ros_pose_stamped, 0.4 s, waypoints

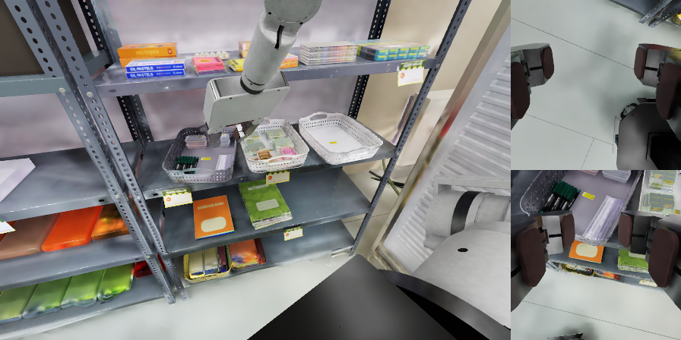R 580 -272 216, 66 -8 -74, -15 -99 -3, 60. L 450 435 -68, 28 -2 -96, 1 -100 3, 102. Base. Head -33 38. Camera 46 -33 545, 67 -42 -61, -54 -84 -1
right_pose: {position: {x: 0.5798, y: -0.2716, z: 0.2165}, orientation: {x: 0.931, y: -0.076, z: 0.357, w: 0.014}}
right_gripper: {position: 0.0604}
left_pose: {position: {x: 0.4501, y: 0.4351, z: -0.0680}, orientation: {x: 0.990, y: 0.008, z: 0.143, w: 0.012}}
left_gripper: {position: 0.1020}
base: {forward: 0.0000, left: 0.0000, turn_left: 0.000}
head: {pan: -0.576, tilt: 0.664}

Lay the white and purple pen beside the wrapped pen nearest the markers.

right_pose: {position: {x: 0.5796, y: -0.2713, z: 0.2164}, orientation: {x: 0.931, y: -0.075, z: 0.357, w: 0.015}}
right_gripper: {position: 0.0626}
left_pose: {position: {x: 0.4502, y: 0.4351, z: -0.0680}, orientation: {x: 0.990, y: 0.008, z: 0.143, w: 0.012}}
